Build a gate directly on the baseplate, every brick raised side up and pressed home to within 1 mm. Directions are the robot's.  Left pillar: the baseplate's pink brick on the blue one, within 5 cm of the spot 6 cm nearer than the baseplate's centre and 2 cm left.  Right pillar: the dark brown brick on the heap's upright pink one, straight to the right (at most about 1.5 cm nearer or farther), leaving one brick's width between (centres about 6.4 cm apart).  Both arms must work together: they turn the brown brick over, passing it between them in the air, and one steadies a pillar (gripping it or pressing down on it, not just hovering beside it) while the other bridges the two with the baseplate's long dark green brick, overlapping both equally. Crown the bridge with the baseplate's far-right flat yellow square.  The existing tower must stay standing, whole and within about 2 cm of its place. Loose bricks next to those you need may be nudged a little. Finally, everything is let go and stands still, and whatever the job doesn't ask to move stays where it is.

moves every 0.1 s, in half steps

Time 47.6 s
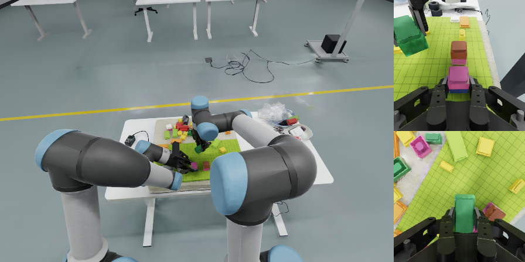C546 R499699410500600499557499418030 L489715393576565506509500400030

R493490409501584501490
R493500415501576501490
R493506423501570501490
R494522453503544500490
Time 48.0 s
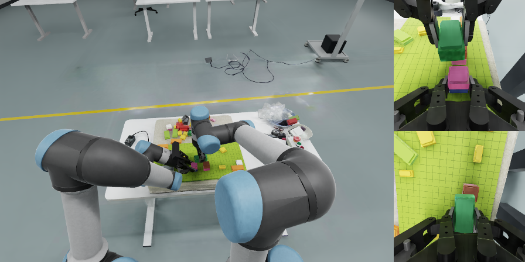C546 R498700395500600499514499401030 L489715393576565506509500400030

R496532479503522500490
R497526497
R497514497
R496502498
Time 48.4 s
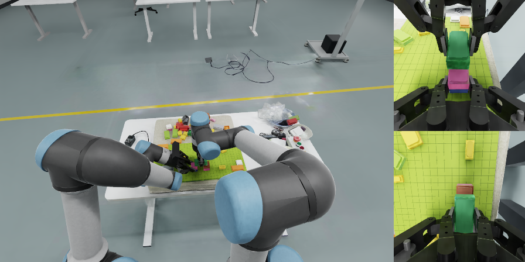C546 R498704394500600500508500400030 L489715393576565506509500400030

R496502498
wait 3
R497504500
R497510500
R497510500
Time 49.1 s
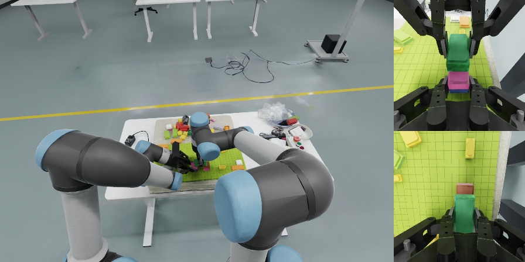C546 R498706394500600501508501400030 L489715393576565506509500400030

R499508499
R500504497
R502504496
R503504497
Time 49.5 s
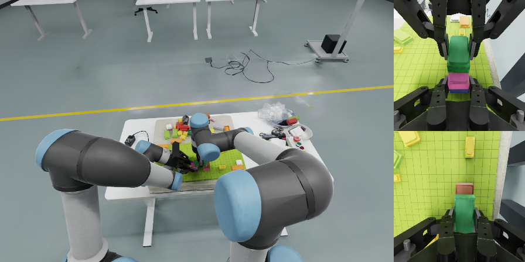C546 R498706394500600501508501400030 L489715393576565506509500400030

R504502502
R503502503
R501502504
R497500503
